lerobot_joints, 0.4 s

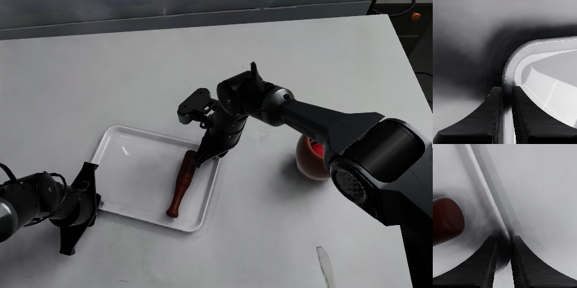R joints 38 130 -94 10 50 -18, 387 -27 18, 6 20 -98, 68 -72 -10, 12. L joints -4 96 -41 -18 24 -61, 298 223 20, 34 -14 -93, 86 -36 37, 8. Camera 17 23 745, 47 -7 -88, -14 -99 0
{"right_j1.pos": 38.2, "right_j2.pos": 129.7, "right_j3.pos": -93.7, "right_j4.pos": 10.3, "right_j5.pos": 50.3, "right_j6.pos": -18.4, "right_grip.pos": 12, "left_j1.pos": -4.1, "left_j2.pos": 95.8, "left_j3.pos": -40.6, "left_j4.pos": -17.9, "left_j5.pos": 24.0, "left_j6.pos": -61.5, "left_grip.pos": 8}

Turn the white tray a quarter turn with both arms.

{"right_j1.pos": 40.5, "right_j2.pos": 118.0, "right_j3.pos": -73.3, "right_j4.pos": 6.0, "right_j5.pos": 38.6, "right_j6.pos": 0.0, "right_grip.pos": 0, "left_j1.pos": -2.2, "left_j2.pos": 99.4, "left_j3.pos": -47.4, "left_j4.pos": -23.7, "left_j5.pos": 30.3, "left_j6.pos": -41.2, "left_grip.pos": 0}
